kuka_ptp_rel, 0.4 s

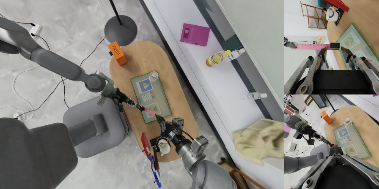R joints 24 46 -78 81 68 -30 -53, 452 -44 322, -21 65 -73, 89 -17 -41, 3. L joints 56 -40 23 -109 55 -5 10, 383 19 208, 52 -70 -50, -35 36 -87, 46. Camera 411 54 841, 2 6 -100, 93 -37 0

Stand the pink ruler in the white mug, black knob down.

R: PTP_REL {A1 2.47, A2 0.64, A3 -3.86, A4 0.01, A5 2.53, A6 1.70, A7 0.69}
R: GRIP(0.0)
L: PTP_REL {A1 3.95, A2 8.99, A3 -2.71, A4 -6.08, A5 -4.35, A6 1.38, A7 -1.69}
L: GRIP(46.0)
